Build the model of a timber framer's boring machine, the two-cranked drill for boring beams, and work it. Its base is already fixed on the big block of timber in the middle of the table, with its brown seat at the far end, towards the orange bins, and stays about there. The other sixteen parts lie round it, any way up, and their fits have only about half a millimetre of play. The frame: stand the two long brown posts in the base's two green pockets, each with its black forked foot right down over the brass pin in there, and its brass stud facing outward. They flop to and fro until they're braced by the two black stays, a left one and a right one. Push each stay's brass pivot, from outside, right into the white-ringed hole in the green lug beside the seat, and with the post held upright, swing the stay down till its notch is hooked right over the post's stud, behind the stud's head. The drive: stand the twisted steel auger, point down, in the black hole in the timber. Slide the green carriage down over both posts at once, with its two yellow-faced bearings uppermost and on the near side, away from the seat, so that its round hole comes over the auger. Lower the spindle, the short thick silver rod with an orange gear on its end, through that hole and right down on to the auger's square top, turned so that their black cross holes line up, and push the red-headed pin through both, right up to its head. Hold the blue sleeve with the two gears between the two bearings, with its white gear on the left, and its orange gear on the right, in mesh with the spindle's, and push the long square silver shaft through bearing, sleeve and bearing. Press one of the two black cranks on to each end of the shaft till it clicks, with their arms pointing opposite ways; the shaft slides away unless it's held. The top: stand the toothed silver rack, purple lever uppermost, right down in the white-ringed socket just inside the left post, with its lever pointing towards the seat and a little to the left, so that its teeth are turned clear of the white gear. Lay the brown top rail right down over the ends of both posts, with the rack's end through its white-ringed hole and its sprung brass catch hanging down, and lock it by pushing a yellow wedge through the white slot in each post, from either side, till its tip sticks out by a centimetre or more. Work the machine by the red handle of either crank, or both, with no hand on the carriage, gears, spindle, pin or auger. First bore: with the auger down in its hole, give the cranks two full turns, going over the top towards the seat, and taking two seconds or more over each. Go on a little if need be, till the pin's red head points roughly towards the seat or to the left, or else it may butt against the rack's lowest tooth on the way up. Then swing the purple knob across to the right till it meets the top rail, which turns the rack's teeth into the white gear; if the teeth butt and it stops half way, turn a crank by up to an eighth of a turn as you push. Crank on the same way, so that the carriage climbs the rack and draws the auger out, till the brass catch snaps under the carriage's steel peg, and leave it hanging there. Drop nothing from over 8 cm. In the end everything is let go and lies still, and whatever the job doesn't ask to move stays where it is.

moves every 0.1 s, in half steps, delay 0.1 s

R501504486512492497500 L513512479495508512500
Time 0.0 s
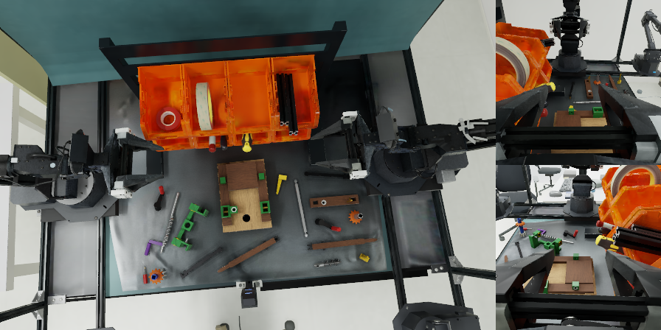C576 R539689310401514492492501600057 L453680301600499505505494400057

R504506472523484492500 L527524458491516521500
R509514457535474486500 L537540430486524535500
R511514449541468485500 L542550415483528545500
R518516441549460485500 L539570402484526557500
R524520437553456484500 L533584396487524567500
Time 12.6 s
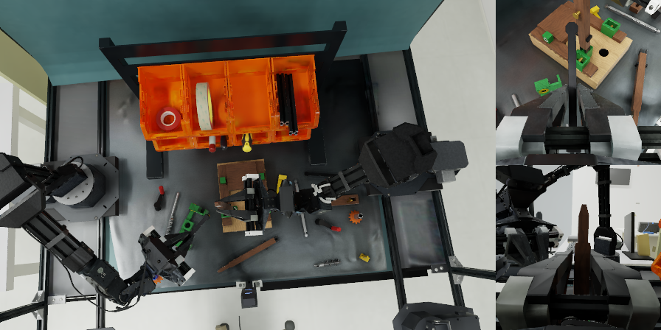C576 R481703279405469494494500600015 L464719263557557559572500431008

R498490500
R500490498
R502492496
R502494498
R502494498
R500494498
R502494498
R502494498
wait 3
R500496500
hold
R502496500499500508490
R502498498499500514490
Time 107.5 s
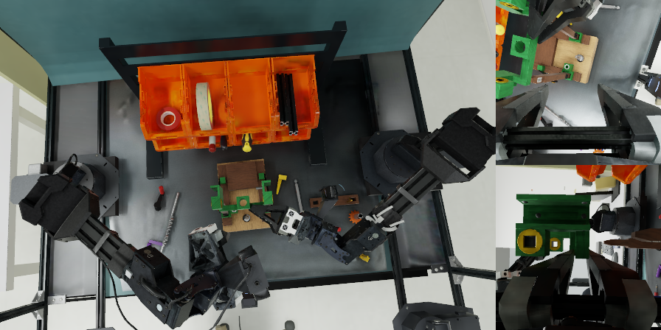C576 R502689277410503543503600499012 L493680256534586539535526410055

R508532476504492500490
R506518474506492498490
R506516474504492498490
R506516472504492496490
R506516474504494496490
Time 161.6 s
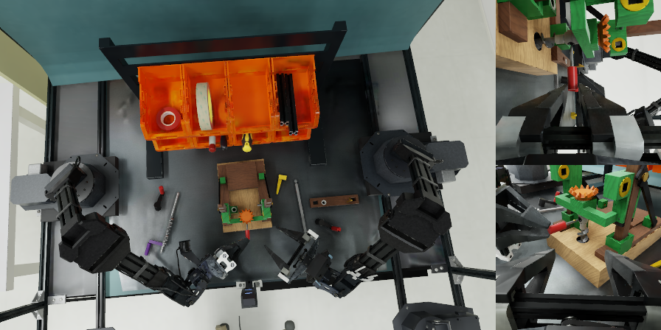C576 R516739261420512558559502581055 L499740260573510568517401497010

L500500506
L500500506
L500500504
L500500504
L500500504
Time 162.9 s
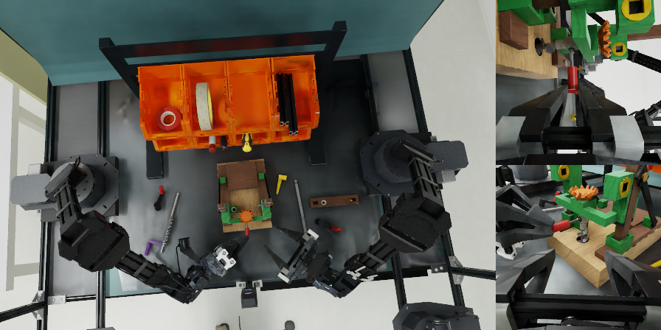C576 R516739261420512558559502581055 L499740262573510568516401497010

L501500518
L499502518
L499502522
L501500520
L499502520
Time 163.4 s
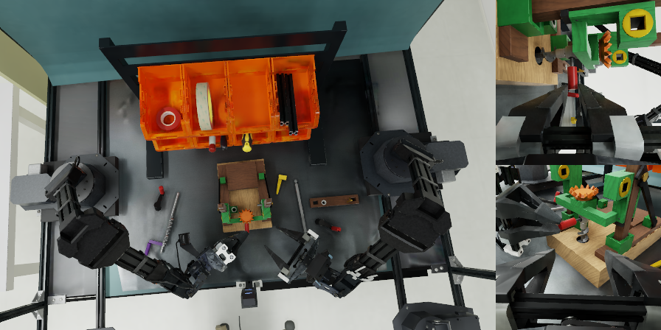C576 R516739261420512558559502581055 L499740265573510568516401497010

L499502520
L499502520
L499500516
L499500508
L501500508
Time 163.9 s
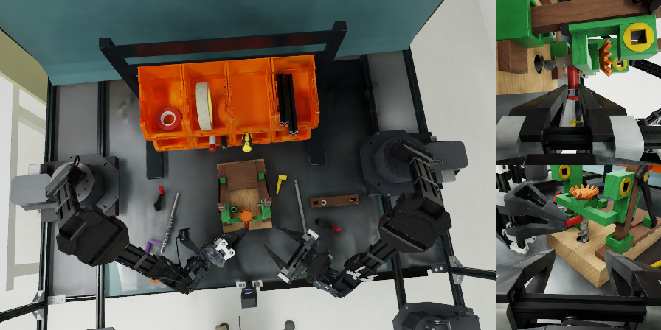C576 R516739261420512558559502581055 L498740268573510567516401497010

L499502508
L499502508
L499502508
L499502508
L500502506
L499502508
L499502508
L500502506
L499502508
L502502506
L500502506
L500500500
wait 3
L500498500500500500514
L500500500500500500507
hold
L499500484
L498498474500508500500
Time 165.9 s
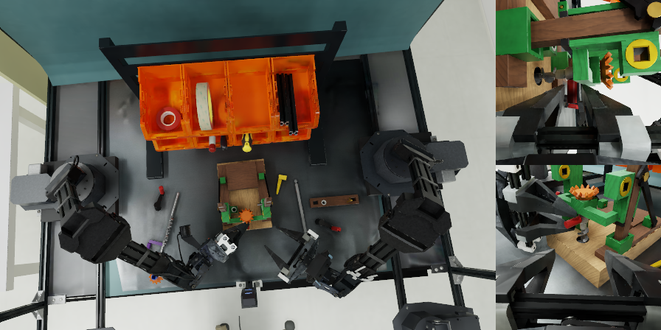C576 R516739261420512558559502581055 L499740271571511570517401498017

L497498478500506500500
L499498482
R510506507494512498500 L490484469
R519512513488524497500 L479470456502504500500
R533518516480538497500 L471434452504510504500
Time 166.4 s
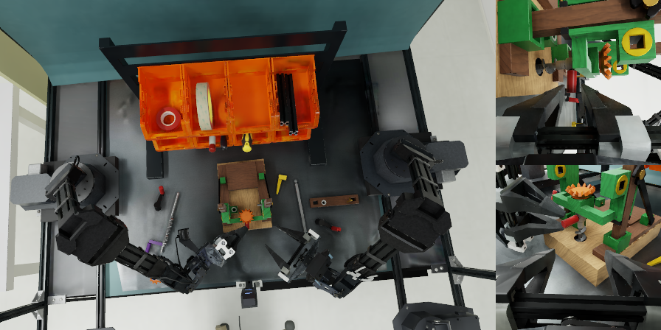C576 R517739262422514561562503578055 L497739267572511568517402497017

R545528517478546495500 L469410456505514508500
R563540510475556488500 L447402448515524515500
R578546501473562484500 L428406437523534518500
R585546488471562480500 L405414427533542518538
R590546478471560478500 L395420427537544519538
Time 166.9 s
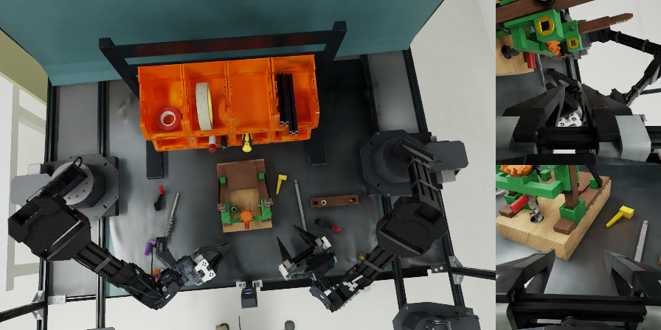C576 R529746265453533582588509547055 L486720255582511556525405482023

R584538470475552478500 L380448442543542519525
R579532465479546479500 L369472455547542519507
R550520475487528485500 L359504476553542516500
R523512488494512494500 L354522492555542514500
R508508497 L361534517561544510500
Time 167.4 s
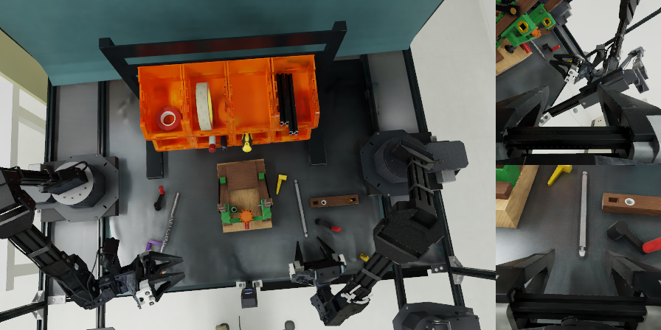C576 R544752259486551585599501516055 L458710244596509528524422443054

R502506498 L365534533566544508500
R502506498 L390546523568544505500
R502504498 L409558506570542501500
L434584471570536501500
L450604446572532501500
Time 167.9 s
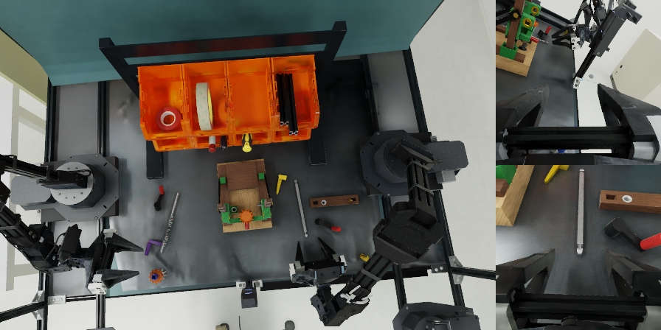C576 R545752259487551585599500515055 L432718245600507497500459409054

L462618443566524502500
L470622446558520502500
L486610467536510502500
L503596488520502501500
L508562505508498501500
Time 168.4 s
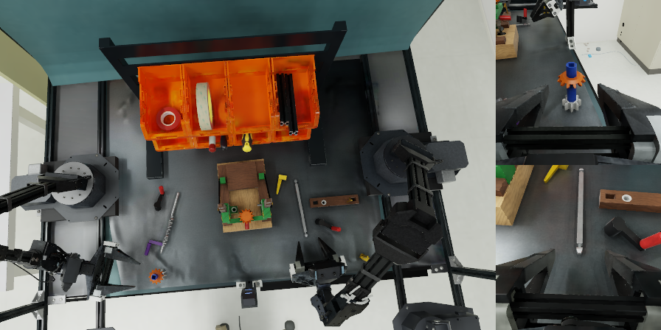C576 R545752259487551585599500515055 L425739234598513484484497401054

L507534509506498500500
L505518508
L505514508
L505514510
L505512510
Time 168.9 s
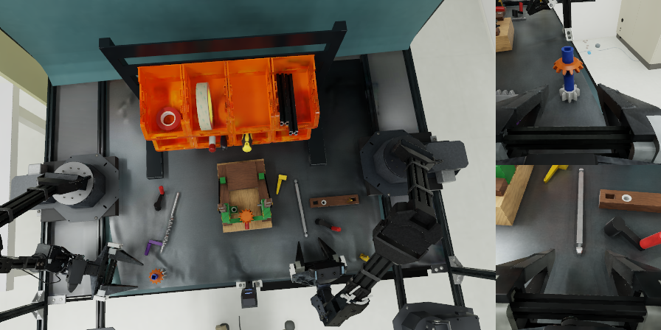C576 R545752259487551585599500515055 L426744234598513483483499401054

L503508508
L502506504
L502504502
hold
hold
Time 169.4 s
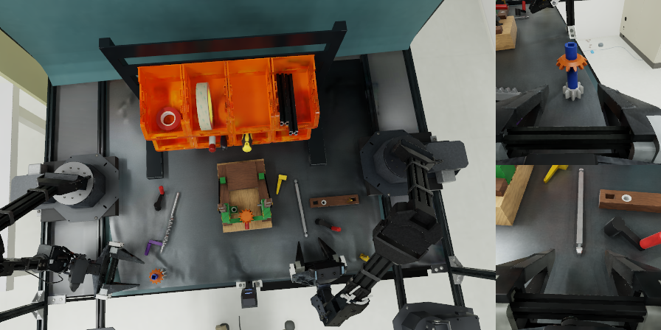C576 R545752259487551585599500515055 L426745235598513484484500401054

hold
hold
R493504518500502500468 L516512497500500500492
R483510537500504502468 L536524496498498502492
R483512547498502502480 L548524495498498502495
R483510549 L551520493
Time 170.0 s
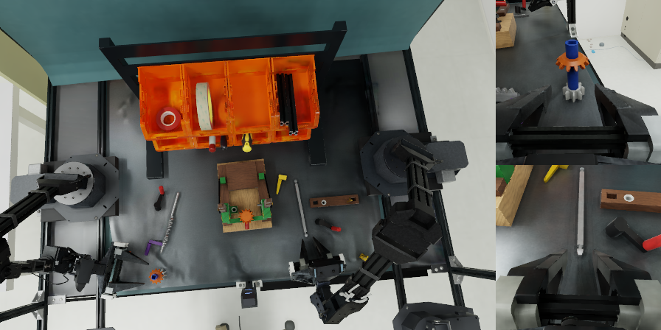C576 R544754261487551585599501515025 L430748235598514486486499401047

R487504537 L541510493
R490500527 L531506492
R495500522 L518504493502502500500
R495496518 L512502495
R499502510 L506500496
